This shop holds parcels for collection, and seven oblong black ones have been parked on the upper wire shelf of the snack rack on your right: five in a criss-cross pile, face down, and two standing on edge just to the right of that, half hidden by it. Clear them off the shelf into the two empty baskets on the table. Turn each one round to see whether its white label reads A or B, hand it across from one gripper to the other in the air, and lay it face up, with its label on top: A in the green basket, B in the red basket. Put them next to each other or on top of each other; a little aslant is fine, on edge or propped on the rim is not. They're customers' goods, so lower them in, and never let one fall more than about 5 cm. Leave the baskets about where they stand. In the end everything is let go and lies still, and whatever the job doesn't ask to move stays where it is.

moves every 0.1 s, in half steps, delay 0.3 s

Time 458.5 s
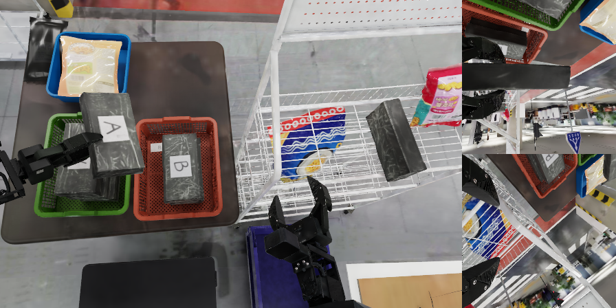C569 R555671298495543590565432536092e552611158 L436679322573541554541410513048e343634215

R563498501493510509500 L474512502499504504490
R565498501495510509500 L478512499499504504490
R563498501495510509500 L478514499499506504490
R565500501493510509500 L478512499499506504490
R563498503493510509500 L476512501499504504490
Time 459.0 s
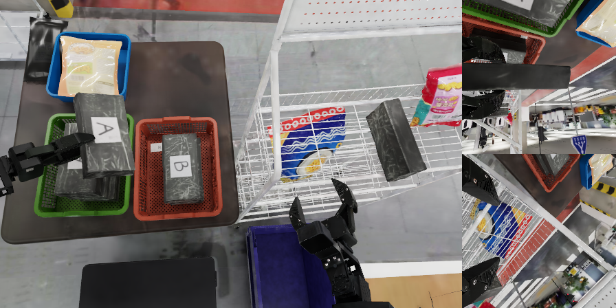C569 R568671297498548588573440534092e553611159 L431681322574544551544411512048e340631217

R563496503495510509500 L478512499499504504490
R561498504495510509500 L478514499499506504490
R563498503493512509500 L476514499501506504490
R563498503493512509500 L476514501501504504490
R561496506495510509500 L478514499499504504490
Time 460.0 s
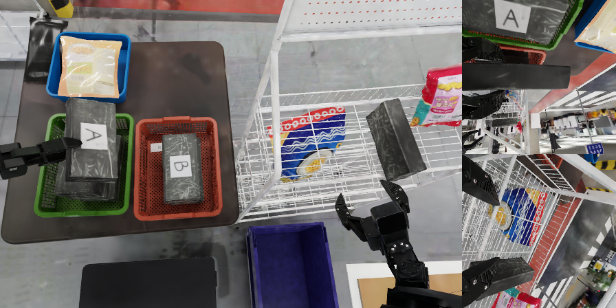C569 R598671298503557582587459526092e560614168 L421688321576549543551414508048e337627221

R561498504495512511500 L478514501499504504490
R561498504495512511500 L478516499499504504490
R563498503495512509500 L480514499500504502490
R561498504495512509500 L480514499500504502490
R561498504495512511500 L478516499499504504490
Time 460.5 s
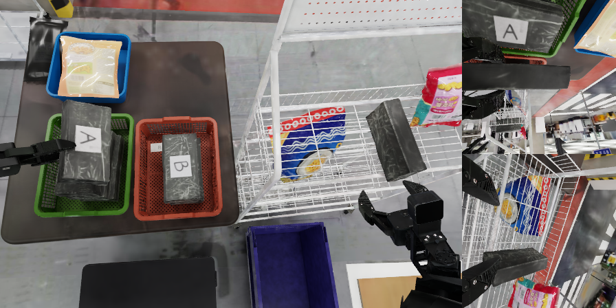C569 R613672299505562578593468519092e565614175 L415691320576552539554416507048e337625224

R561498504495512511500 L478516501499504504490
R561498504495512509500 L480514501499504504490
R555500503495512509500 L484514500498504502490
R545500502495510509500 L486510500498504502490
R536502501497508506500 L488510502
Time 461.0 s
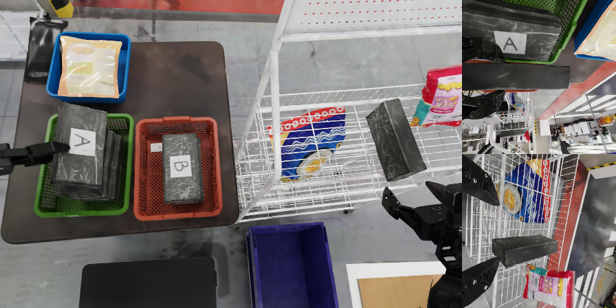C569 R628672300507566575597477511092e570612184 L410695320576554536557418505048e337624227

R520500501 L494504501
R516502500499504504500e510488513 L496504499
R516500502499504504500e510486515 L496506499500502500490
R520502497496504503500 L494506499
R516504496 L496504501
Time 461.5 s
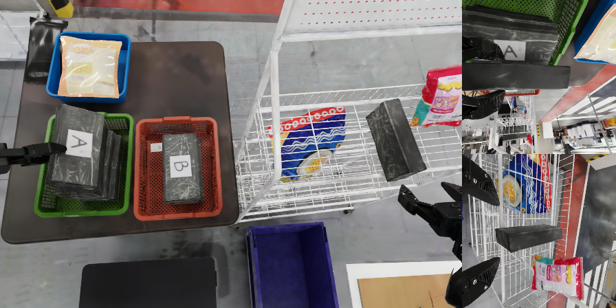C569 R637672300509568573598483505092e574611191 L407697320576556534558419504048e338624229

R514500502498502502500 L496504499498502502490
R514500502499504504500 L496506499
R512500502 L496504501
R508500501
hold
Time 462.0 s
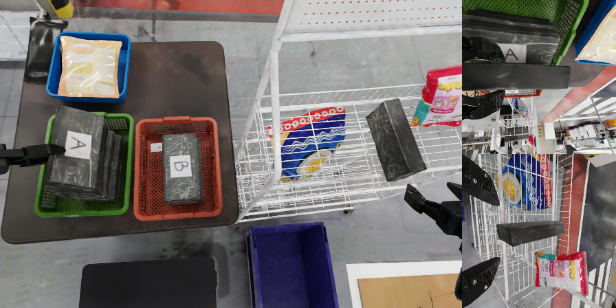C569 R641672300509569571599485502092e575608194 L406699319576557532559419503048e338623229

hold
hold
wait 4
R504514512 L498498500500500500526
R507528523500502500500 L498498500500500500526
R508534527 L492504499500500500524
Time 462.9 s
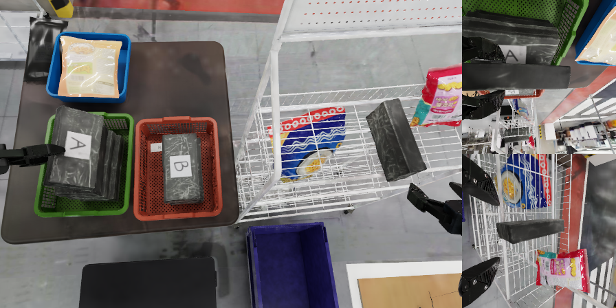C569 R642672301509570571599486501092e576608197 L406699319576557532559419503048e338623230

R506536527 L485512496500500500511
R506534529 L475516493
R506534531 L469516492
R506534531 L462504489
R506534531 L460490485
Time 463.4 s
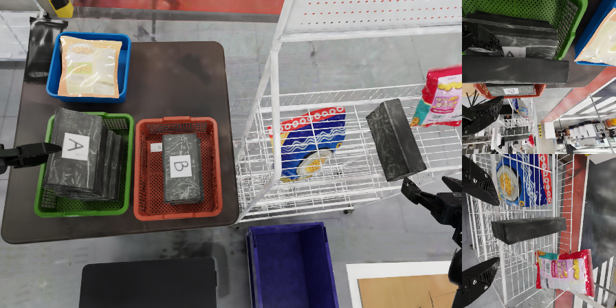C569 R643678306510570571599486501092e577609203 L405699320576556532558419503072e338623230

R504532530 L466478487
R504526526 L476472489
R503520522 L483476492
R501514510 L489490493
R499508504500502500460 L493490495
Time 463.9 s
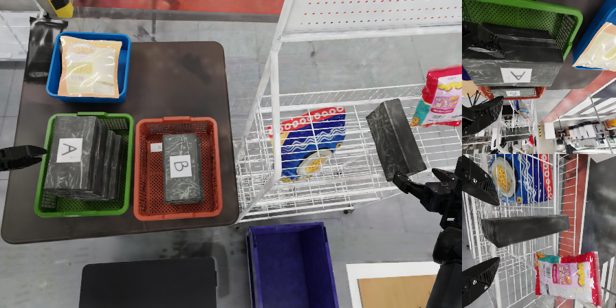C569 R645686315510570571599486501092e575612216 L396698317576556532558419503072e334620228

R500504500500502500460 L495488495
R496504499500500500460 L492486497
R498504498500500500460 L494490497
R498504498500500500460 L494490497
R498504498500500500460 L495488495
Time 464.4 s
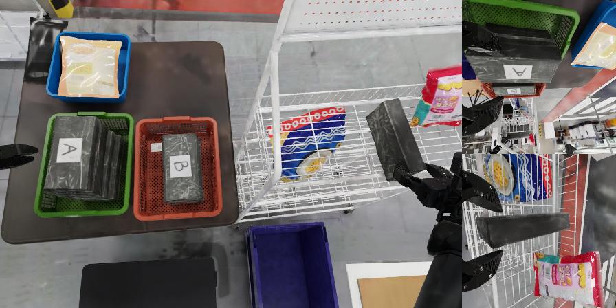C569 R645688317510570571599485500064e574613221 L394693316576556532558419503072e332617226

R500504498500500500460 L495490495
R500504498498500500460 L497496496
R500504498
R500504498
R500504498
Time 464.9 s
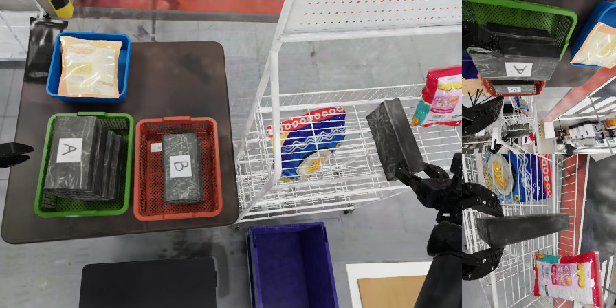C569 R645688317510569571599485500055e574613220 L393690315576556532559419503072e331616225

R500504498
R499504496
R499504496
R499504496
R499502496
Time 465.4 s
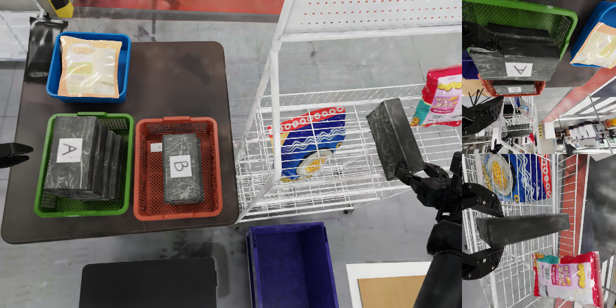C569 R645688317510569571599486500055e574613221 L393690315576556532559419503072e331615225

R501502496
R501504496
R502504498
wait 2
R501502496
R499502496
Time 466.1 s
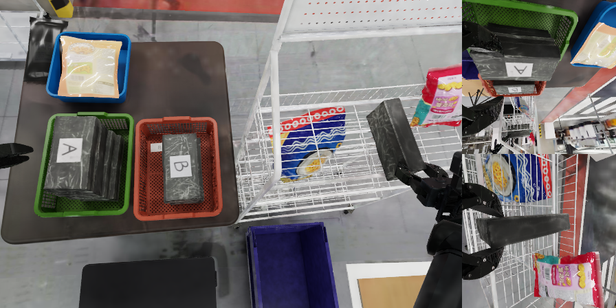C569 R645688317510569571599486500054e574613221 L393690315576557532559419503072e331615225

R489484491507492491490 L504498499500500500507
R476464487514486484490 L508496499500498498507
R464448485517480479460 L510494501502496498505
R456434488519478477460 L508496499
R469448492514486484460 L508496497500498498500
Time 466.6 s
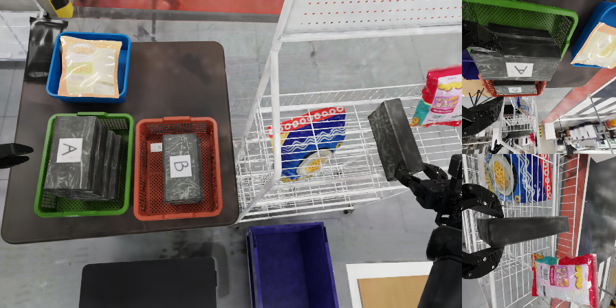C569 R644687316511567573598482502052e575613216 L393690315576556532559419504075e331615225

R467450492514486484460 L508494501500496498500
R457438494517484479490 L508494501500496498500
R458444492514486482490 L508496499
R456444492514486482490 L508496499502496498500
R451438493515484478490 L510494501502494498500
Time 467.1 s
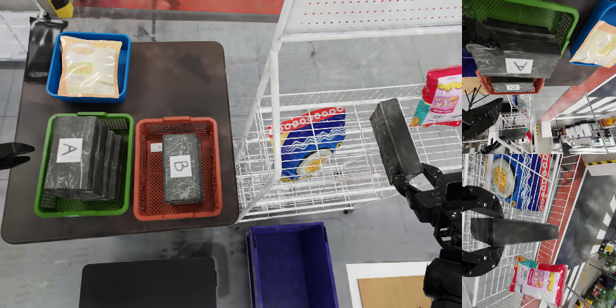C569 R635676311510556582593465513050e574613197 L395689315576555535557418505079e330615223

R450442487513486480490 L512496496
R448440489514486482490 L510494499500496498500
R444438490515486480490 L510492501
R442440488515486478490 L512494496500496498500
R463458495510492486490 L508496499
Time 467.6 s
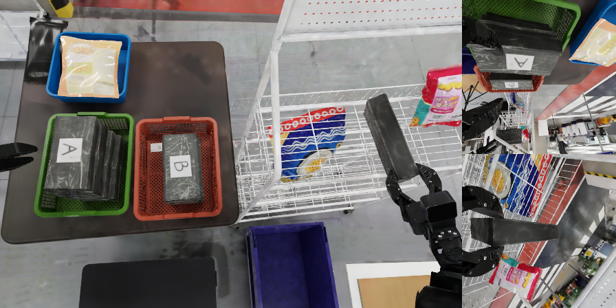C569 R623665307508546588583448519050e569612182 L398688315575554538556417506079e329615220

R463458495509492489490 L508498497500498498500
R452448488512490482490 L508494501500496498500
R441442484513488480490 L512492500501494496500
R461460493511492488490 L508496499
R461460495511494488490 L507498495
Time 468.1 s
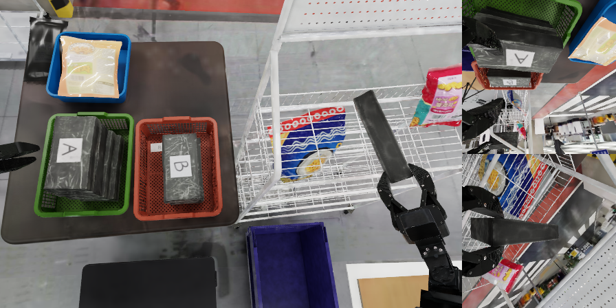C569 R612656303507538592573435521050e564611172 L400686315575553540555417508079e329615218

R448452489512492482490 L510492501500496498500
R436446487513488480490 L512490502500494498500
R459460496511492488490 L510496497
R461462493509494491490 L510496497500496498500
R446454487512494484490 L510494501502494498500
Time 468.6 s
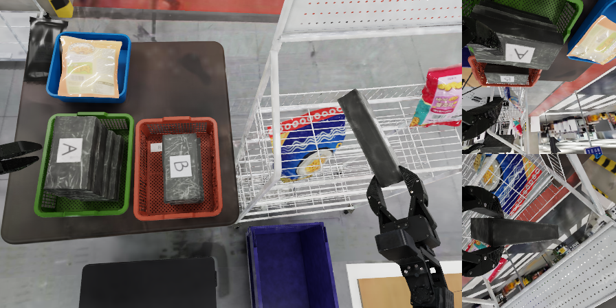C569 R600647299505529595561424520050e558610163 L402685315574551543553416510079e328615216

R433450485514490482490 L514494496501496496500
R457464494509492489490 L508496497
R459466494509494489490 L508496499500496498500
R444458490512494484490 L512492502500494498500
R432456489514492484490 L516492496500496498500
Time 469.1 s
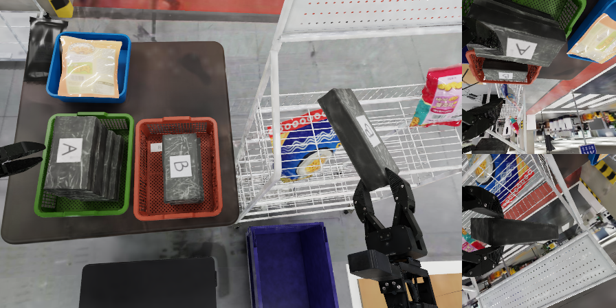C569 R589640296503522598551416517050e552609157 L405683315574550546551415511079e328615214

R430458489512492486490 L516490498499494496500
R428460490512494486490 L518490500499492496500
R449468495509494491490 L514494496
R453474496507494493490e492480487 L516494496501496496500
R449474495509496489490e490474483 L516490500501492496500
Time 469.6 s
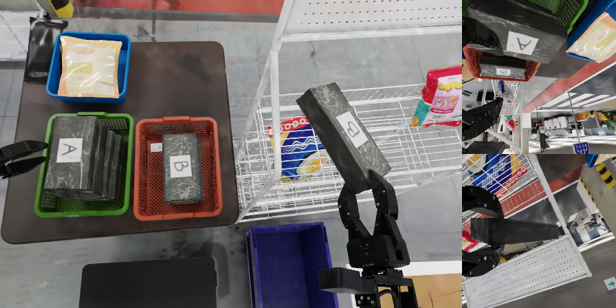C569 R576633292501513599539409512050e544608151 L408681315572548550548414514079e327615212

R437476495509494489490 L522490495501492496500
R437476497509494491490 L524490495499494496500
R437478499509496493490 L522490495499494496500
R436480501509496493490e496472488 L522486499501492494500
R436484503507494493490e509464491 L524488497501492494500
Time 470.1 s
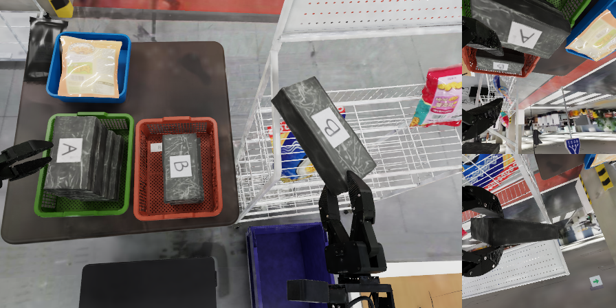C569 R564628291499508600531405508050e539606147 L411679315571546554545412515079e327616209

R432492503503492494490 L524490495501492496500
R434492505505494495490 L524490497501492496500
R434494507507496495490e506488499 L524488497499494496500
R437496511506496497490e519488503 L524488497499494496500
R433504511502494500490 L522486499501492494500e514522484
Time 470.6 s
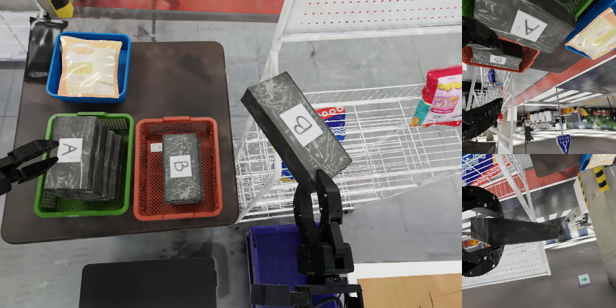C569 R549627291496503600523403504050e537602144 L417676314568543560541410518079e328618206

R437504515504496499490 L524488497501492494500e516524482
R438502519506496499490 L522490497501492496500
R432508521e521522519 L526486496501492496500
R429512524502496500490e526528525 L530486496501490494500
R425516525502494500490 L531486494503490494500
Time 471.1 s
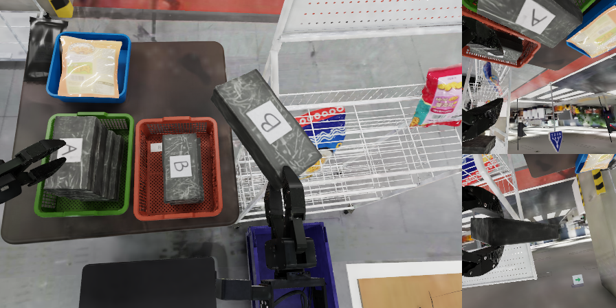C569 R535630293495501600519402502050e537604145 L422673314565540565536409520079e331622203

R450502517 L523494493501494496500
R454508518 L522494495499494494500
R447518524500498500490 L522490499501492496500
R435522527e496556533 L531486494501492494500
R458508518e504534526 L523492493499494496500
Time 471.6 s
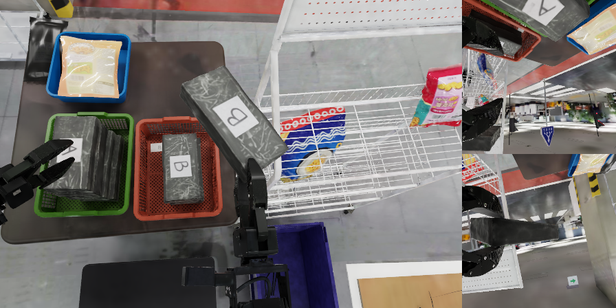C569 R521635298493501600518402502050e539612150 L427670314561536570532407521079e335627200

R454514520500496502490 L522492495501494496500
R449522527 L522490497501492496500
R440524531500496502490 L529490494501492494500
R460512520 L520492495501496496500
R463512521 L520494495499496496500
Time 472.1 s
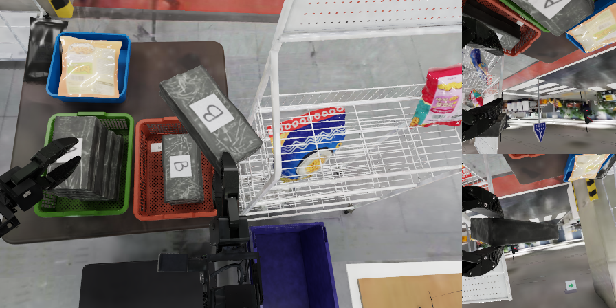C569 R509642303492503600517402504050e537623156 L432667314557534575527406521079e340632198

R453524527e493540539 L518490500501494496500
R442530530500498500490e492546547 L528488496501494494500
R459514522 L518494496499494496500
R463514521500498502490 L518494496501496496500
R455522528500498500490 L518492498502494498500
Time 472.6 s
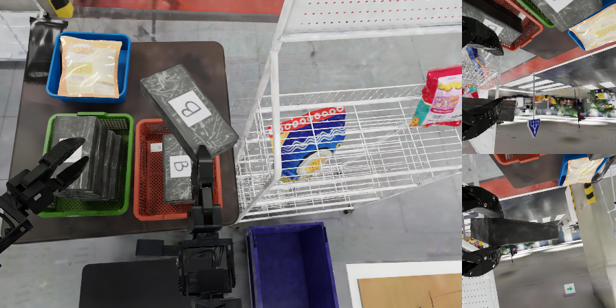C569 R497650309491504600517402505050e532634163 L437664313554531579523405521079e345637196

R444530532498498500490e485538551 L522492497501494496500
R467516523e506524542 L520494495
R465514521 L516496498500496498500
R463518525500498500490 L512494498502494498500
R461520526 L518492496501496496500
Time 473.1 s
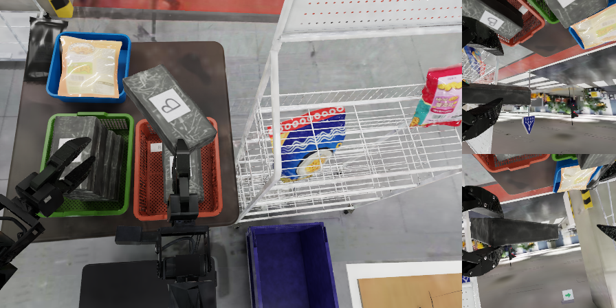C569 R486658315490507599518402508050e527642172 L441662313551528582520404521079e351641194

R471512522e501518538 L514496496
R476508517e511514539 L512496498500498498500
R478504513502498500490 L508496499e519510491
R483502510 L508498499500498498500
R489502512 L502498502
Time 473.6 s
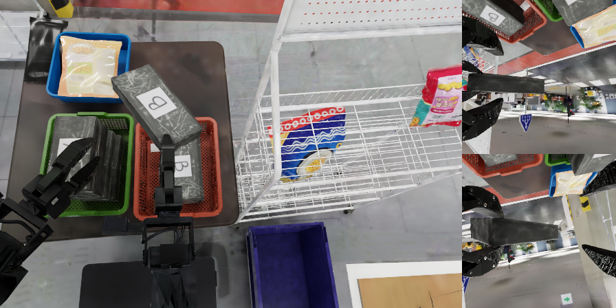C569 R477664320489508599517402510050e524647180 L443661313548527583518404521079e355643193

R491498511500500500490e511506525 L502498502
R491498509e518506528 L502500500502498500500
R489496510 L504498499
R489498510 L506502497
R495496509 L504502499
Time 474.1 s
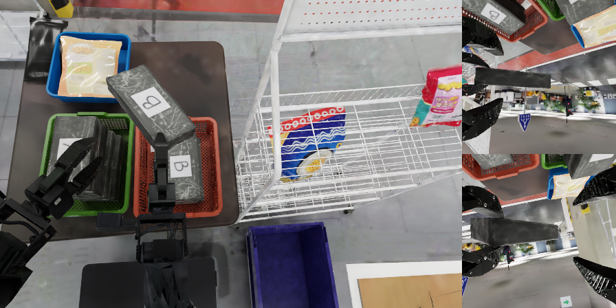C569 R474667322489509599517402511050e525649185 L444660313547526584517404521079e357645192

R499492506
R501492504e512500511
R503490504e512500511
R501490504
R500492502
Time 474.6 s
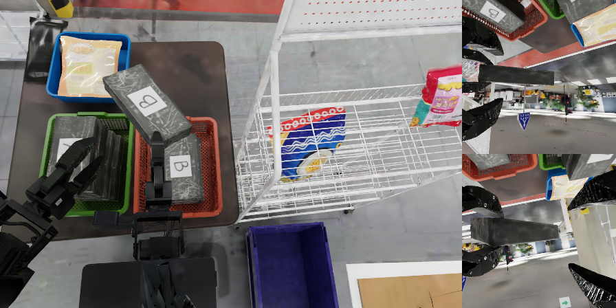C569 R472668322488509599517402511050e525650188 L445660312547526585516403520079e358645191

R502496502
R502496502
hold
hold
hold
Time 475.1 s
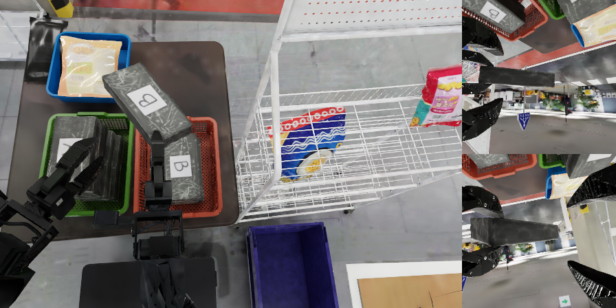C569 R472667323488509599517402510050e526650189 L445660312547526585516403520079e358645192

hold
L510504517500502500500
L521508533500506502500
L526506541503510504500
L524504543503510504500
L524506545503510504500
L526506545503510504500
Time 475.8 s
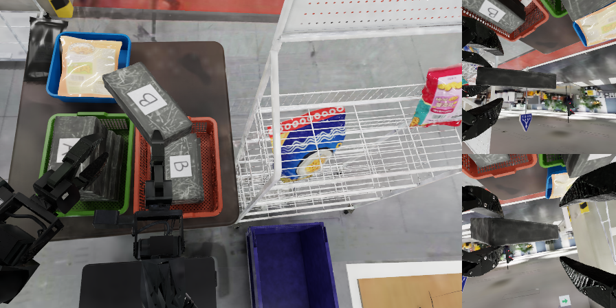C569 R472667323488508599517402510050e526650189 L448661316549526583518404520079e360646196

L526506545502506502500
L528506543500506502500
L527506537
L521504533
L520506526
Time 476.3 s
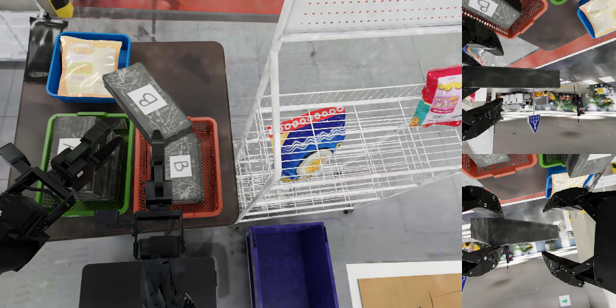C569 R472666323488508599517402510050e526650189 L454664327555527579522404517079e363648207

L512504513
L510502511
L510502511
L512502513
L510502511
